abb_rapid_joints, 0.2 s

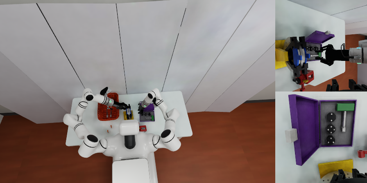R joints 51 103 -97 -77 60 99 131, 342 -83 145, -3 32 -95, -100 0 3, 22. L joints -48 -80 88 97 -100 -92 -56, 302 30 338, -2 -70 -71, -1 -71 70, 30. Camera -178 -34 1420, 50 -3 -87, -7 -100 0
T_ROB_R: MoveAbsJ [50.7,103.2,-97.2,-77.4,59.5,99.5,130.8], vmax, fine, tool0;
T_ROB_R: g_MoveTo 22.3;
T_ROB_L: MoveAbsJ [-48.1,-80.3,88.2,97.0,-99.9,-91.6,-56.0], vmax, fine, tool0;
T_ROB_L: g_MoveTo 29.9;

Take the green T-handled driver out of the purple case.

T_ROB_R: MoveAbsJ [54.0,106.2,-105.4,-76.4,50.3,101.3,138.7], vmax, fine, tool0;
T_ROB_R: g_MoveTo 21.9;
T_ROB_L: g_MoveTo 30.4;
